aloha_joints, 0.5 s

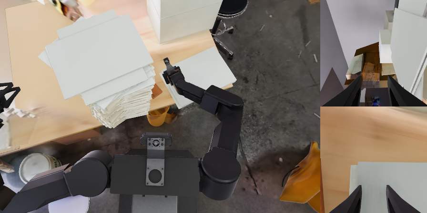R joints -55 19 85 -74 -60 -31 36, 571 -50 87, 63 20 -75, 45 -88 14, 31. L joints 110 -110 -83 96 -5 -27 72, 256 481 565, 56 -83 0, 0 0 -100, 34. Camera 0 -14 1223, 30 1 -95, 3 -100 0
[1.926, -1.923, -1.450, 1.667, -0.091, -0.463, 1.264, 0.34, -0.958, 0.336, 1.491, -1.295, -1.045, -0.549, 0.628, 0.31]

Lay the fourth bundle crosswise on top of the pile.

[1.926, -1.923, -1.450, 1.667, -0.091, -0.463, 1.264, 0.35, -0.944, 0.272, 1.492, -1.209, -1.048, -0.524, 0.598, 0.32]
